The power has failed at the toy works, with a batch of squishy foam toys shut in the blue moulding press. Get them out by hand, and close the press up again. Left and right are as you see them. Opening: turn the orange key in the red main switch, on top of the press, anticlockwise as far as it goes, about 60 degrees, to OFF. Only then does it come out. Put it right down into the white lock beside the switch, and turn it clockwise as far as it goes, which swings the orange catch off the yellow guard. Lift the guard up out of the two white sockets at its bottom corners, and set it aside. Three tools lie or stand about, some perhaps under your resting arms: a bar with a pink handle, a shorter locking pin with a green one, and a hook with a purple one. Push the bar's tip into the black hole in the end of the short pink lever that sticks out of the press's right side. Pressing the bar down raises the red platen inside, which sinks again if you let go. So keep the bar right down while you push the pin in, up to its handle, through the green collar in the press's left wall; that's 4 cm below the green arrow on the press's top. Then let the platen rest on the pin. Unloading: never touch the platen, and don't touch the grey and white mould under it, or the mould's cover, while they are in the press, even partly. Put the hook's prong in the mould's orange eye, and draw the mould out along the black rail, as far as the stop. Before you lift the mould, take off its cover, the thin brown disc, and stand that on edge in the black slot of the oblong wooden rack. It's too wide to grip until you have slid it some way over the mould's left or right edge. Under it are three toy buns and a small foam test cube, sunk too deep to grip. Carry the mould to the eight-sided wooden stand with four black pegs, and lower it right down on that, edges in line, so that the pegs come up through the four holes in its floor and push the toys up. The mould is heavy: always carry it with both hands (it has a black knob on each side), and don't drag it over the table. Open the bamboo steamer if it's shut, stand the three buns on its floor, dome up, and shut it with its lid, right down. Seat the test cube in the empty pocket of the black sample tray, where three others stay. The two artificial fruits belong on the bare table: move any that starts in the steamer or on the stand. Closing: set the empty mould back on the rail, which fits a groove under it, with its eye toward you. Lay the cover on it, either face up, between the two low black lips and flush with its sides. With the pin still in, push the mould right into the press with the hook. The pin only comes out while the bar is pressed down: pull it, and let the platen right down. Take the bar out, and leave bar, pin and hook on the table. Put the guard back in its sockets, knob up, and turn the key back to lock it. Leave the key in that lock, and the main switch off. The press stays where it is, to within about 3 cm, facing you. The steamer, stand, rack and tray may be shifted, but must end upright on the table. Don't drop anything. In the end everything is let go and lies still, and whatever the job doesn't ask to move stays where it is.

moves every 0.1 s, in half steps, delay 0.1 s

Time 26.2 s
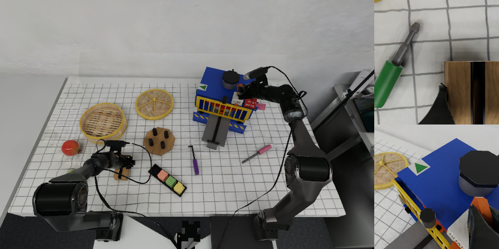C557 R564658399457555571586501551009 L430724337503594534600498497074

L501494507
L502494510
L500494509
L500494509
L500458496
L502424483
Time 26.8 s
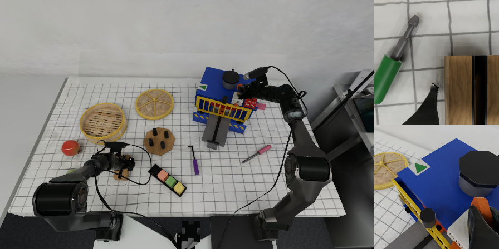C557 R564658399457555571586501551009 L430723338503594535600498497076

L532398490515516501500
L563390501528532503500
L596390523541544499500
L616390538547546497500
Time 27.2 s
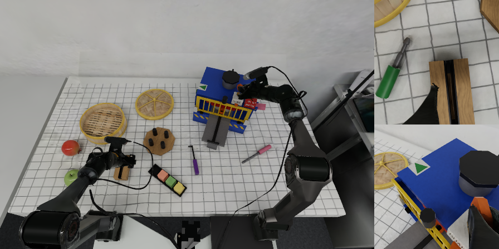C557 R564658399457555571586501551009 L438706339508588547598500482076

L630398545548544491500
L637404553550542486500
L642412556550540481500
L647418559548538478500
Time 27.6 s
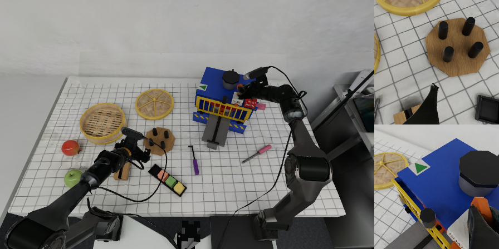C557 R564658399457555571586501551009 L460691348528572564591503458076

L633434551541534478500
L615446544535528480500
L592458535528522485500
L580466528522520484500
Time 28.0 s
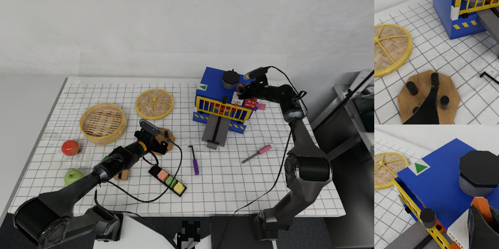C557 R564658399457555571586501551009 L481682357547553571581505442076

L584466530522520484500
L593462533525524482500
L620452542528530472500
L642444547531536462500
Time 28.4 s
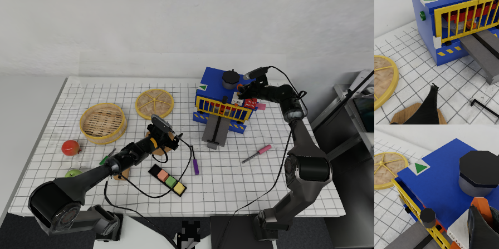C557 R564658399457555571586501551009 L495679363558541571575507434076

L655438549530540455500
L658436547529542452500
L636444537526540455500
L614450528523536460500
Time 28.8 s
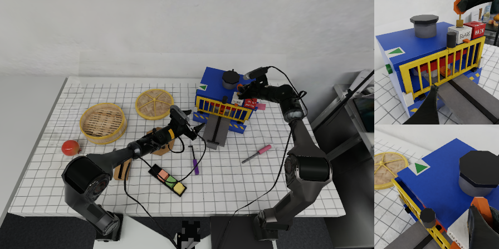C557 R564658399457555571586501551009 L520671374579513560560502420076

L568466513513522475500
L530480502506510488500
L510488498501504494500
L504490497
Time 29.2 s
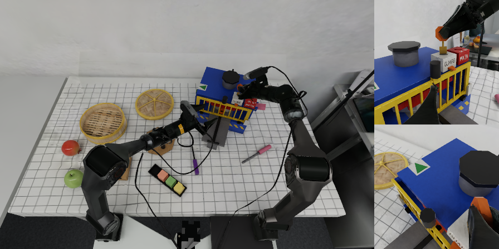C557 R564658399457555571586501551009 L529669376585502553553501415076

L504492497
L504492497
L503494499
L503496499
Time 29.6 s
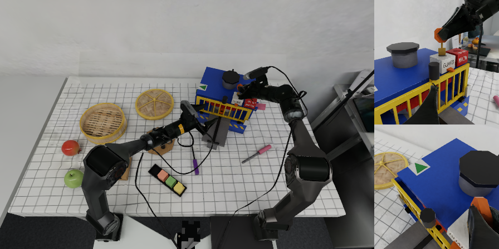C557 R564658399457555571586501551009 L529668376585501552552501415076

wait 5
R502502501
R504502500
R504502500
hold
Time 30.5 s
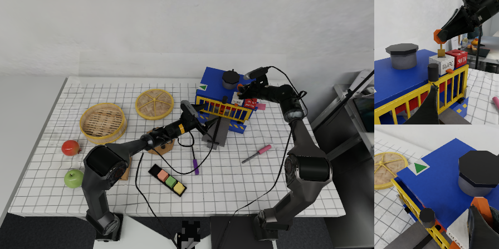C557 R565658399457555571586501551009 L529668376585501552552500415076

R500508500
R497514501
R497522501
R499530502
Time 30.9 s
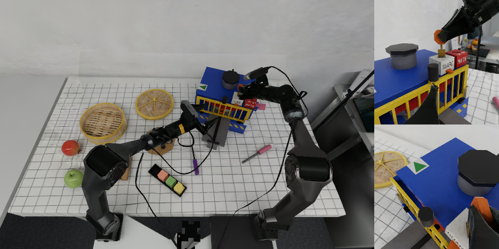C557 R565659399457556571585500552009 L529668376585501552552500415076

R501532503
R499536502
R499526502
R497518501
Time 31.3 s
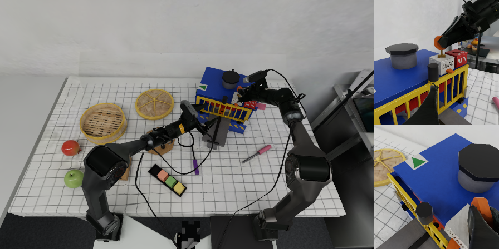C557 R565663399457555572586500552009 L529668376585501552552500415076

R497512501
R497512501
R497512501
R497510501
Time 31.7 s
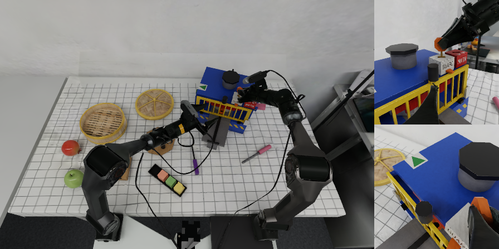C557 R565663399457555572586500552009 L529668376585501552552500415076

R497510501
R497508501
R497506501
R498504499
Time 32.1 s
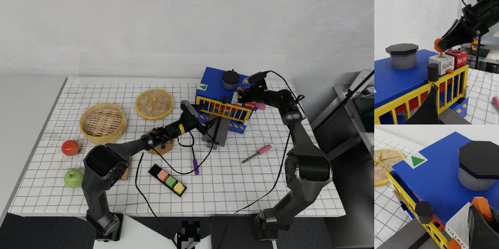C557 R565664399457555572586501551009 L529668376585501552552500415076

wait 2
R500508500
R500516500
R500514500
R500508500
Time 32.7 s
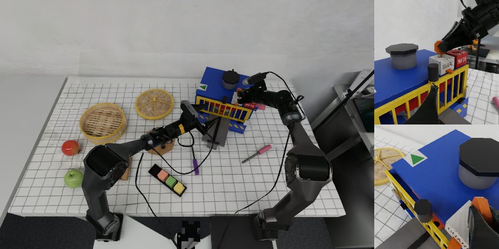C557 R565665399457555572586501551009 L529668376585501552552500415076

R500502500500520500492
R502502501500540500492
R501500503502554501492
R501500503502558501492
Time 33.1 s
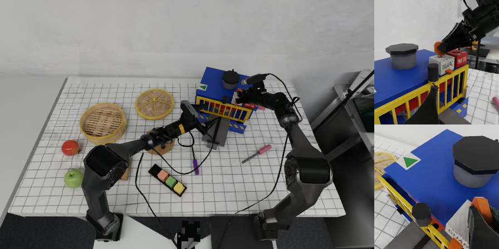C557 R565665399470555578594501535009 L529668376585501552552500415076

R502502501500552500492
R500500500502538501492
R500502500502538501492
R502502501500546500492
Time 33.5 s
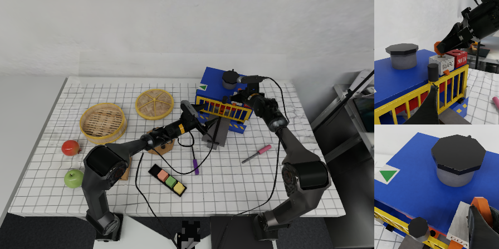C557 R565665399491555583599501510009 L529668376585501552552500415076

R503504499499558502492
R504502500499564502492
R507502499500566500492
R507502499502566501492
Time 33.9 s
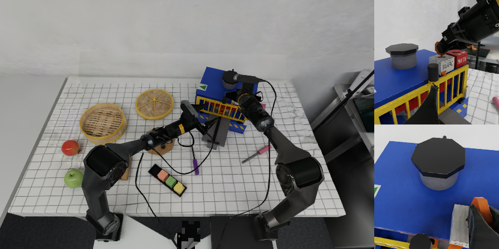C557 R565665399518556581597501477009 L529668376585501552552500415076

R505502498502566501492
R505500498500560500492
R505500498500556500492
R504500497501536498492
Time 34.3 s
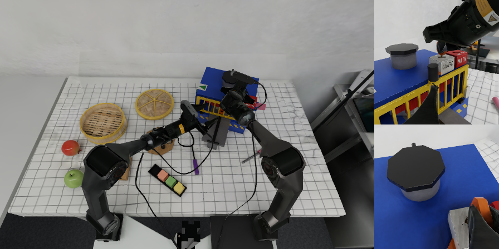C557 R565665399545556570584501445009 L529668376585501552552500415076

R504500497501518498492
R503500499504510500492
R500500500504508502492
R500500500504508502492
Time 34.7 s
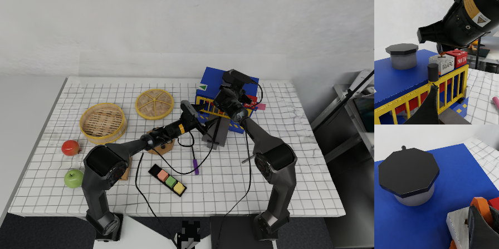C557 R565665399549556567581499442009 L529668376585501552552500415076

R500500500504506502492
R500500500504506502492
R500500500504504502492
hold
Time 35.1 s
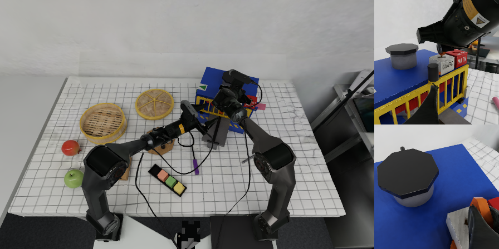C557 R565665399550555567580499440009 L529668376585501552552500415076

hold
hold
hold
R499500502501500503536
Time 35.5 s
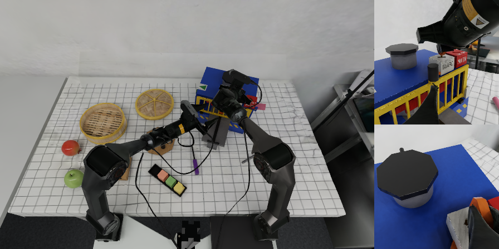C557 R565665399551555567580500440009 L529668376585501552552500415076

R499500502502500501536
R500498500499496497526
R502494501497494494507
R504494500495494493500
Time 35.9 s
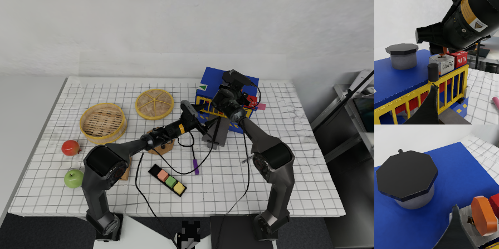C557 R564666399551555566578504437044 L529668376585501552552500415076

R504494500497496494500
R503494499
R485472476500490500500
R470448453500484500500
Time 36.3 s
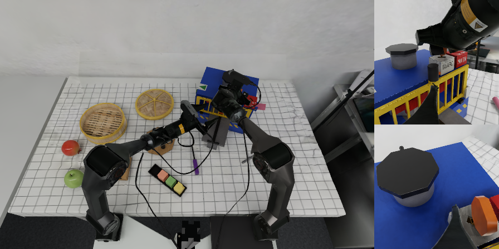C557 R564666399550555567580500440044 L529668376585501552552500415076

R488438424500482500500
R512442403499484502500
R553500403488500514500
R578552415478512525500
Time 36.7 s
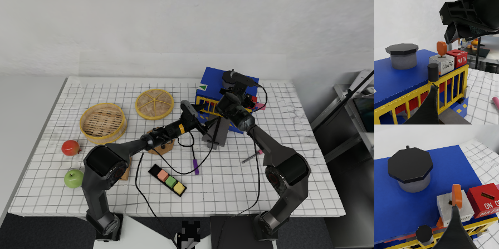C557 R565657384544557570584501446044 L529668376585501552552500415076

R586598430468522535500
R583618440464526540500
R575624447462526543500
R572626449461526545500
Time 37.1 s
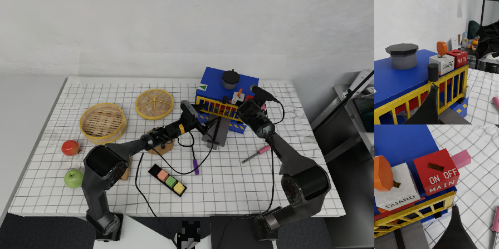C557 R581674373540578549574504433044 L529668376585501552552500415076

R571626451463528546500
R570628453463528546500
R567632454462528543500
R566634456462526543500
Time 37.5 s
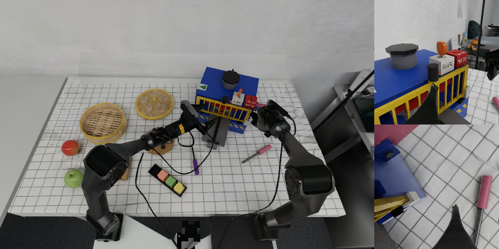C557 R594694364524594523560504420044 L529668376585501552552500415076

R555614463467524537500
R545594469472520533500
R523556482484512521500
R509528491493506510500
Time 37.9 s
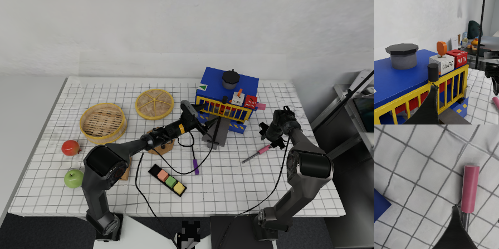C557 R603710359508600505550500413044 L529668376585501552552500415076

R500508500
R497506501
R498506499
R498506499
R498504499
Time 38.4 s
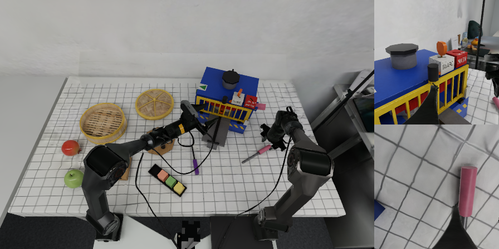C557 R603710359508600504550500413044 L529668376585501552552500415076

hold
hold
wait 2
R501520503
R503538504
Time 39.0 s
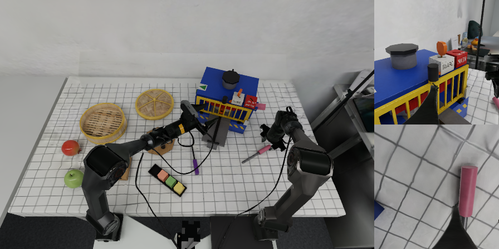C557 R603711359507600504550500413044 L529668376585501552552500415076

R503552504501502503500
R503558504
R504558505
R506556505502504501500
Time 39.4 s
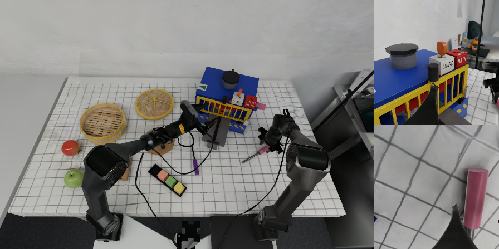C557 R603720359506600503549500413044 L529668376585501552552500415076

R505536503
R505518503
R504504500
R504502500
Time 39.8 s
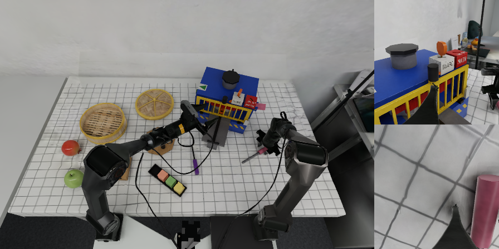C557 R603725359506600503549500413044 L529668376585501552552500415076

R504502500
R504502500
R503502499
hold
hold
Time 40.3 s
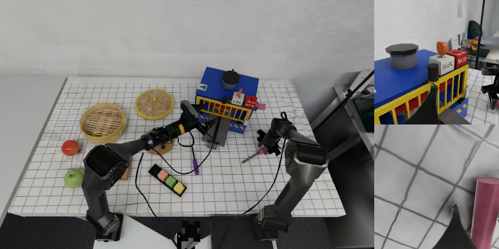C557 R603725359506600504548501412044 L529668376585501552552500415076

hold
hold
R500500500500500500460
R500498500500500500460
R500498500500500500472
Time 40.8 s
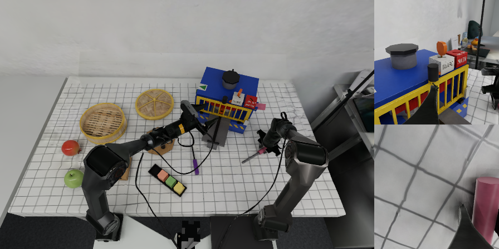C557 R603725359506600504548501412020 L529668376585501552552500415076

R500498500500500500481
R502462501501500498481
R504426500503500499481
R529390526519498503490
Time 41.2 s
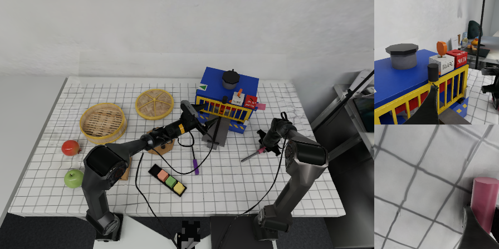C557 R603722359506600504548501412020 L529668376585501552552500415076

R555372551535494507490
R577370574549492510490
R585374580557490512490
R588374586562488512490
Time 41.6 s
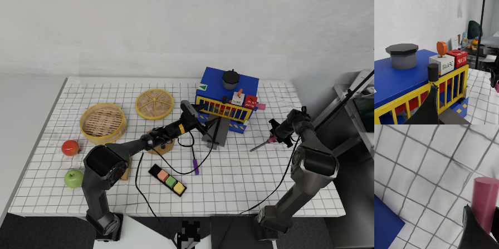C557 R617702370498596529547527416020 L529668376585501552552500415076

R587372588564486511490
R583372591565486509490
R578380588561486509490
R523416573543488509490
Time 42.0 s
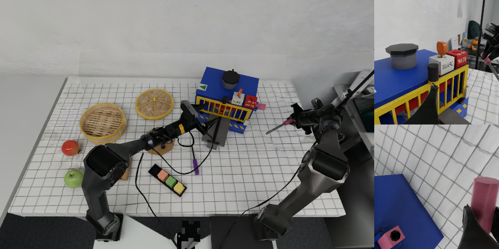C557 R631685383491581558547554430020 L529668376585501552552500415076

R470444557527492505490
R456470533512494502490
R469480520507496499490
R488482510505498498490
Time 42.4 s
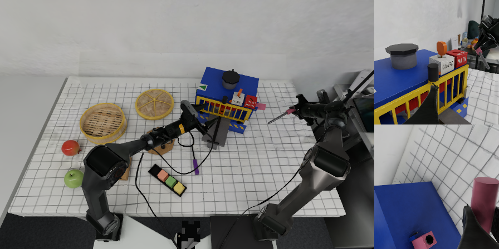C557 R627681389487575564547562437020 L529668376585501552552500415076

R497482505
R497482505
R497482505
R498486504
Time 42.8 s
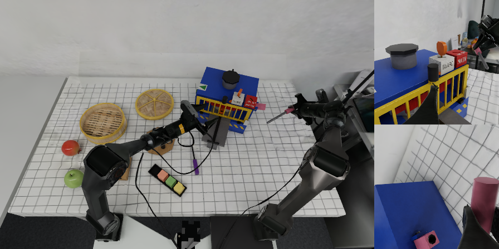C557 R627681389487575565547562438020 L529668376585501552552500415076

R499490502
R499492502
R499496502
hold
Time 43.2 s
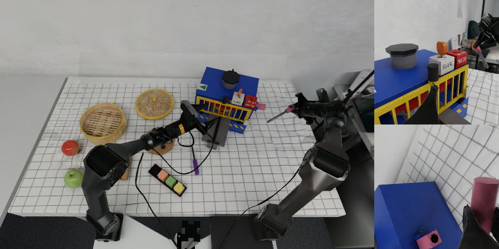C557 R627680389488574566547563438020 L529668376585501552552500415076

hold
L514504516497478501464
L525508534497458501464
L534514547495442502479
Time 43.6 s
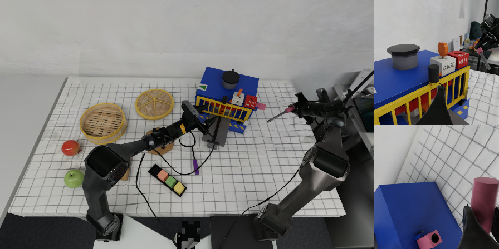C557 R627679390488574566548563438020 L532667377581500559559500419044

L534520556491434504500
L533522558489430503500
L534524556488430505500
L527522548488436505500
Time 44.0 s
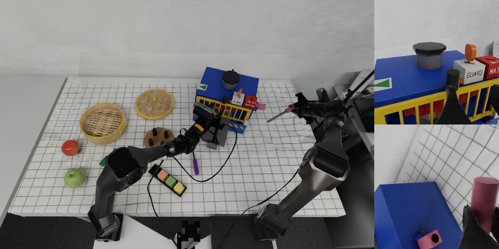C557 R627679390488574566548563439020 L539670385553503584584498447041

L521518542491442504500
L506510528495464504500
L497506514498482504500
L495500506499494502500
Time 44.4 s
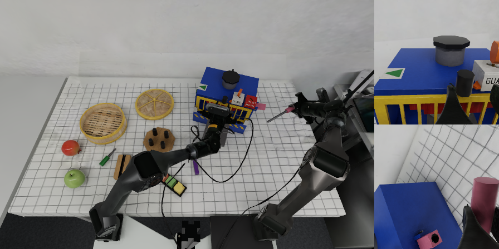C557 R627679390488574566548563439020 L542673390531507595595498469041

L498496504
L499496502
hold
hold
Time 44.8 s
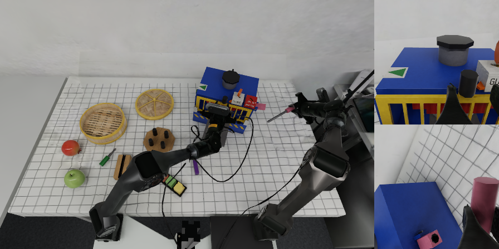C557 R627679390488574566548563439020 L542673390531507595595498469041

hold
L508504520
L518510539
L523518550
L525526556
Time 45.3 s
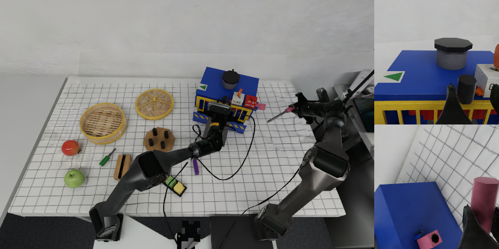C557 R627679390488574566548563439020 L545674395530505595595498470041

L517520536
L510512516
L503506506
L507502499
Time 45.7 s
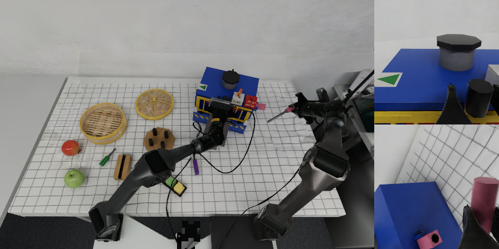C557 R627679390488574566548563439020 L545675399529506595596499471041

L505502498
L505504498
L504504500
hold
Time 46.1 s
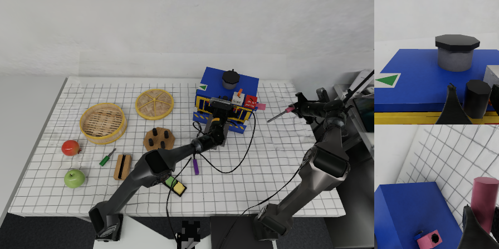C557 R627679390488574566548563439020 L546676399530507595595498470041

hold
hold
hold
hold
L497496501500502500460
